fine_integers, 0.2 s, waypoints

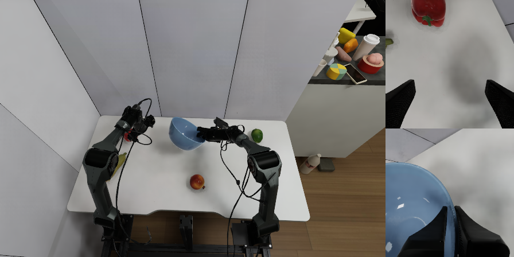R 440 -47 145, 35 68 -64, 2 -69 -73, 9. L 432 247 166, 23 2 -97, 77 -61 17, 95. Camera -170 -36 1091, 57 3 -82, 4 -100 0
44026,-4669,14474,-22943,1612,-4245,857,43201,24696,16552,27275,13380,3286,9502

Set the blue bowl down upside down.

41995,-5126,14841,-22145,3638,-2555,0,41880,22681,17444,26300,12474,2010,9050
